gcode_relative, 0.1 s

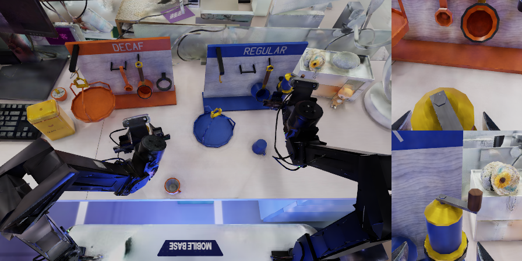R 465 -310 150, 97 -17 -16, -17 -99 0, 54. L 367 162 62, 90 28 -35, 29 -96 -1, 59. Camera 0 -5 716, 48 -2 -88, 1 -100 2

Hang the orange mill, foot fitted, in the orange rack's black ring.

T1 G91 G1 X0.0 Y0.0 Z0.0 A0.0 B0.0 C0.0 S54.9
T2 G91 G1 X0.1 Y-0.1 Z0.4 A0.0 B-0.1 C-0.2 S22.4
